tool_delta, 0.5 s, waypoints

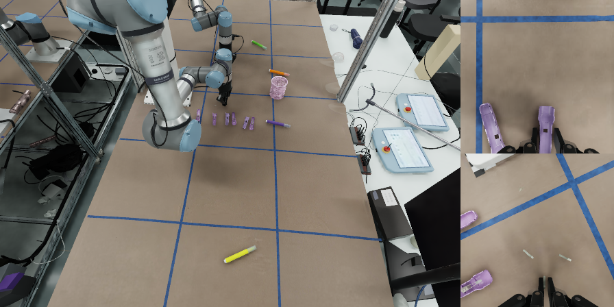R -25 991 1021, 0 100 0, 51 0 86, 10. L -22 989 1354, 0 100 0, 99 0 -11, 27. Camera 1005, 1 83 56, 100 -1 0

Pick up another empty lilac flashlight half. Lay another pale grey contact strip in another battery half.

R501499501500500501490 L501500492500500500473
